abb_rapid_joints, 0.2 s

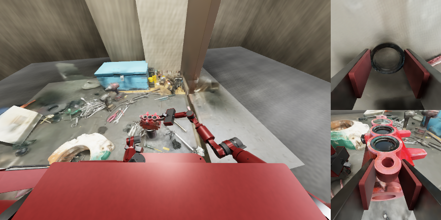R joints 140 -97 -112 -31 76 59 -85, 604 66 343, 18 86 -47, 98 -21 0, 28. L joints -104 -126 49 -63 44 59 26, 386 304 41, -1 0 -100, -19 -98 0, 39. Torso joints 151. Base. Camera 94 0 1046, 66 1 -75, 1 -100 -1
T_ROB_R: MoveAbsJ [139.9,-96.9,-112.4,-30.8,76.2,59.3,-85.0], vmax, fine, tool0;
T_ROB_R: g_MoveTo 27.8;
T_ROB_L: MoveAbsJ [-104.1,-125.9,48.8,-63.3,43.7,58.8,25.6], vmax, fine, tool0;
T_ROB_L: g_MoveTo 39.3;
Set_torso [150.7];
Set_base [0.0,0.0,0.0];

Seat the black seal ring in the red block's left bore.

T_ROB_R: g_MoveTo 18.2;
T_ROB_L: MoveAbsJ [-104.5,-125.9,51.6,-66.1,43.3,63.1,24.9], vmax, fine, tool0;
T_ROB_L: g_MoveTo 33.1;
Set_base [-0.1,0.0,0.0];
